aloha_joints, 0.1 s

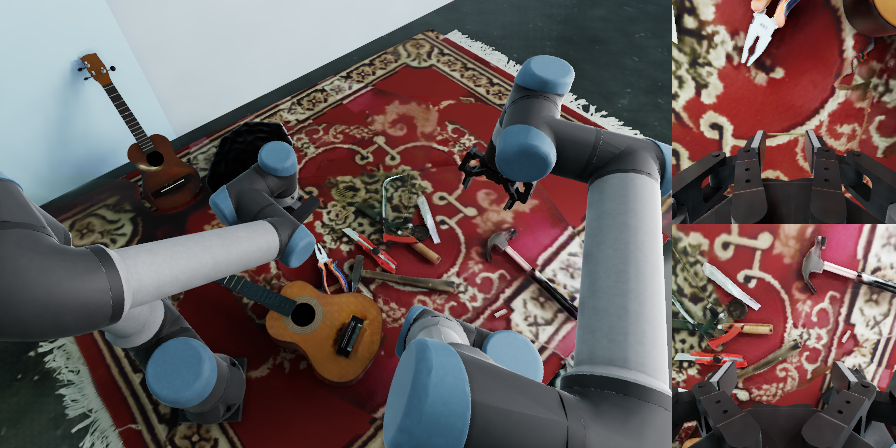R joints -204 -116 116 -88 -91 17, 324 -310 317, -4 -1 -100, -65 -76 3, 85. L joints -225 -93 131 -127 -84 84, 383 150 119, 6 9 -99, -78 63 1, 35. Camera -144 8 968, 53 0 -85, -2 -100 -2
[-3.931, -1.617, 2.283, -2.216, -1.467, 1.462, 0.41, -3.554, -2.028, 2.025, -1.538, -1.590, 0.297, 1.00]

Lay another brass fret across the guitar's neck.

[-4.060, -1.995, 2.532, -2.042, -1.439, 1.156, 0.00, -3.554, -2.028, 2.025, -1.538, -1.590, 0.297, 1.00]
